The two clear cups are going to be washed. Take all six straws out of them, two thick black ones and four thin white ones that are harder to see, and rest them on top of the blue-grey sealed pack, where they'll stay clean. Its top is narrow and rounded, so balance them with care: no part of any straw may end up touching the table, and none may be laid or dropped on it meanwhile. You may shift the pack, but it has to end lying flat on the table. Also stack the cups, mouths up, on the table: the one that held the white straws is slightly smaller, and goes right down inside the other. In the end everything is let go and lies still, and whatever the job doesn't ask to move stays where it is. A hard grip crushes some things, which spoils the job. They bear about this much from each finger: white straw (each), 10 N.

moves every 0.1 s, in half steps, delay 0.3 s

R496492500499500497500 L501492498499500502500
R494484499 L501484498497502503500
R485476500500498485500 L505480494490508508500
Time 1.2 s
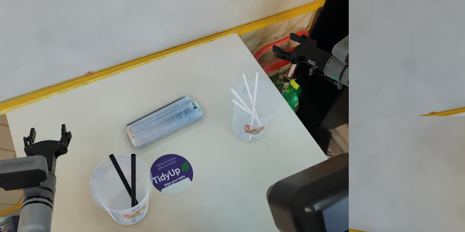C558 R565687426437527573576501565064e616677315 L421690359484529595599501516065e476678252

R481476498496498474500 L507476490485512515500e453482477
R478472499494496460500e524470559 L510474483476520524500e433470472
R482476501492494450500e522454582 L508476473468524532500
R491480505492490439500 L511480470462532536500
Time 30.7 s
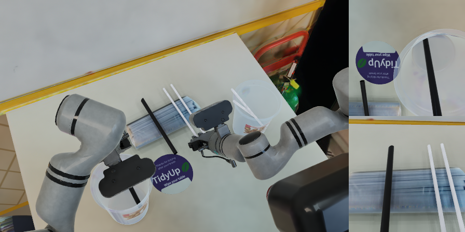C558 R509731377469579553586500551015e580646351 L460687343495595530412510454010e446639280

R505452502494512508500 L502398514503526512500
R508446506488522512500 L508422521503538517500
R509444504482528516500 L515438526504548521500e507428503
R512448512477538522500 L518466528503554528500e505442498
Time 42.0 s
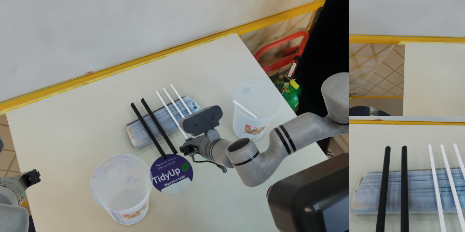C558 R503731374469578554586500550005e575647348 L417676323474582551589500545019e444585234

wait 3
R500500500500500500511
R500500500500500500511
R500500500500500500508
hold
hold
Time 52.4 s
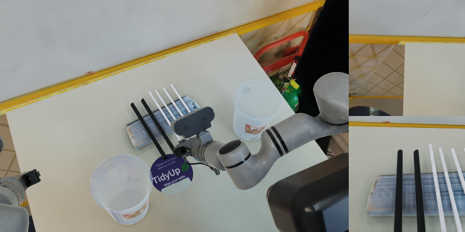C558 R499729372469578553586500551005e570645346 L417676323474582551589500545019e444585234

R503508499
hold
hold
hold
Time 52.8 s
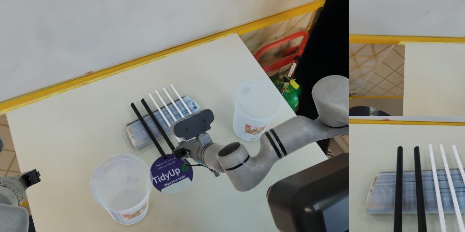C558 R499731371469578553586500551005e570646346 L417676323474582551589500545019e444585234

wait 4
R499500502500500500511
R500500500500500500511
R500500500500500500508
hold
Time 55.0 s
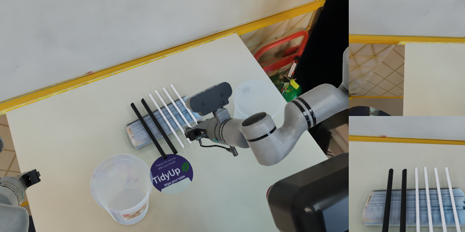C558 R508709375467579551585501553031e581632356 L417676323474582551589500545019e444585234

R567464546489490500500
R562472537487488499500
R541482527494496499500
R541488527496496500500
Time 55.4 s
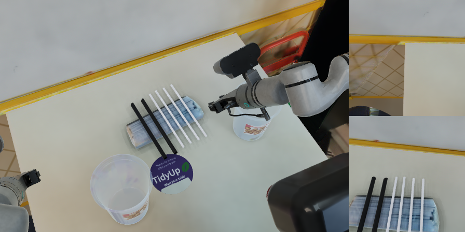C558 R522697385465583543579502561031e600619361 L417676323474582551589500545019e444585234

R551492523491488500500
R571490538491492500500
R546492525493496501500
R544496524496500500500
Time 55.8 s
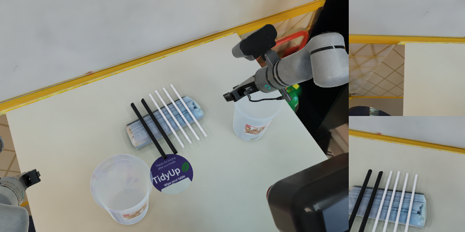C558 R531694390463586535573504568031e613613360 L417676323474582551589500545019e444585234

R548498524496496500500
R559500529496498500500
R540500518
R531500514
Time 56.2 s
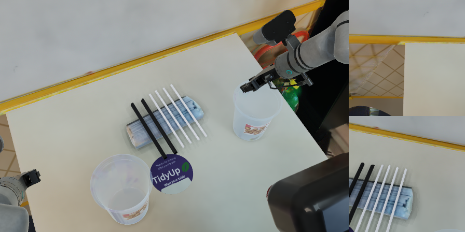C558 R541693396461587530570507571031e623611357 L417676323474582551589500545019e444585234

R527500512
R527502514497500501500
R521502512
R518500508
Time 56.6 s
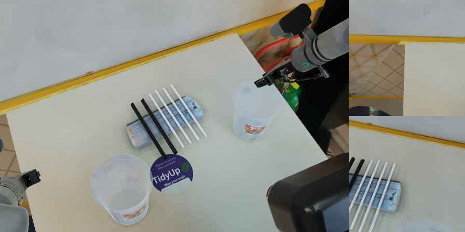C558 R550693399461588528569508572031e629610354 L417676323474582551589500545019e444585234

R513500506
R511500505
R511500505
R513500506
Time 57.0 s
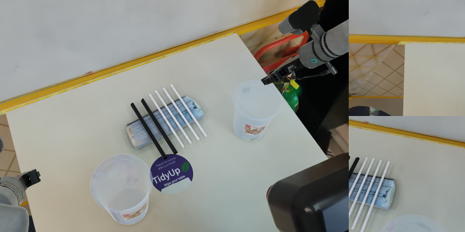C558 R554694401461588527569509572031e631611353 L417676323474582551589500545019e444585234

R512500508
R506500505
hold
hold
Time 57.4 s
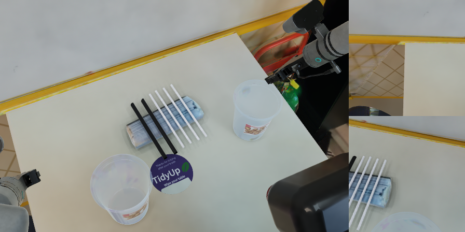C558 R557694402461588527569509572031e632611352 L417676323474582551589500545019e444585234

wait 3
R498514499
R498528499
R500524496
R499520497
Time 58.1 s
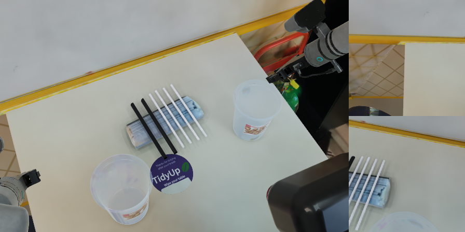C558 R557694403460588527569509572031e633611352 L417676323474582551589500545019e444585234

R498520499
R502524496
R501520498
R501518498
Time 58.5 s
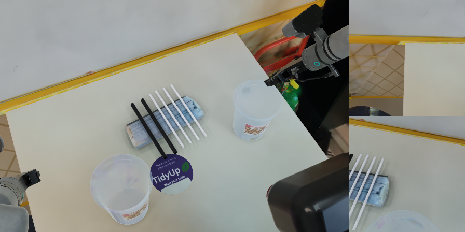C558 R557698403460588527569509572031e633613353 L417676323474582551589500545019e444585234

R498516499
R498516499
R499516497
R501512498
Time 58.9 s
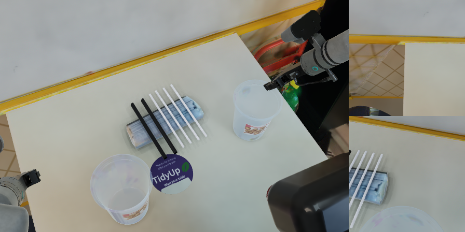C558 R557702403460588527569509572031e633615353 L417676323474582551589500545019e444585234

R501506498500498500469
R500502500500498500469
R500502500498500499481
hold
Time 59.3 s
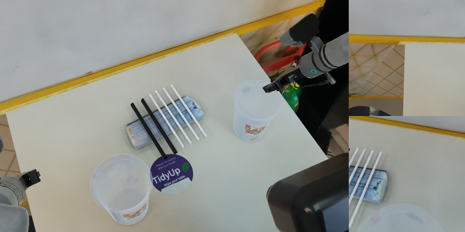C558 R557704402460588527569509572026e632617353 L417676323474582551589500545019e444585234

R497500497
hold
hold
hold
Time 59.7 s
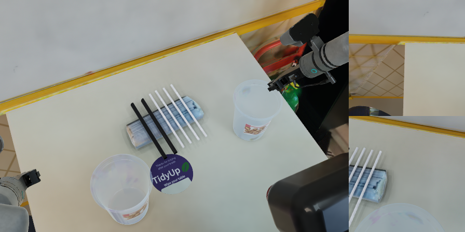C558 R557704403461588527569509572001e632617353 L417676323474582551589500545019e444585234

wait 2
R500488500
R500476500
R490452498
R484438493
R467420481
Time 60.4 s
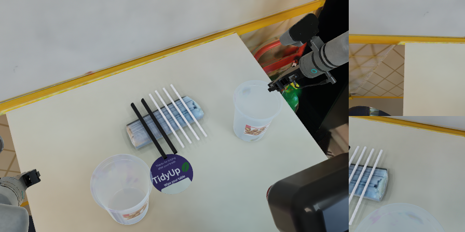C558 R557703402461588526568509572001e632616353 L417676323474582551589500545019e444585234

R458410472
R437408461
R426412454
R415418444
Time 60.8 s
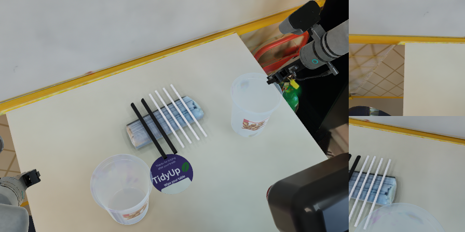C558 R553690399461588526569509572001e630609353 L417676323474582551589500545019e444585234

R412420441
R406432436e423480516
R403440432e413484514
R400458429
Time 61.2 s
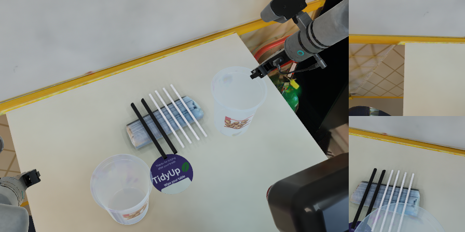C558 R538674389461588526570509571001e621600355 L417676323474582551589500545019e444585234

R397464427
R393474426
R392478423
R391486420
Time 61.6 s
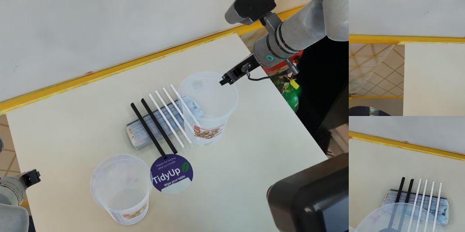C558 R519663375461588526570509571001e603596357 L417676323474582551589500545019e444585234

R391488420e382502460
R397494421e387508449
R402498421
R418500435
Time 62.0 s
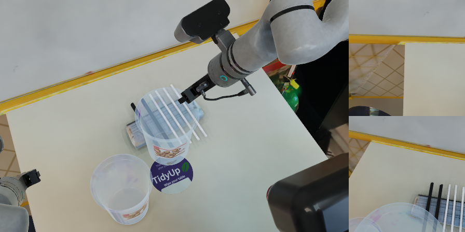C558 R497659361461588527569509571001e580593352 L417676323474582551589500545019e444585234

R431502445
R453504463
R467502472
R483500488
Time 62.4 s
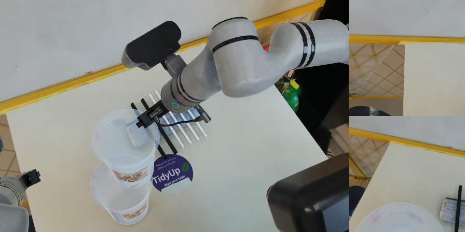C558 R479658347461588526569509572001e561594342 L417676323474582551589500545019e444585234

R494500495
hold
hold
hold
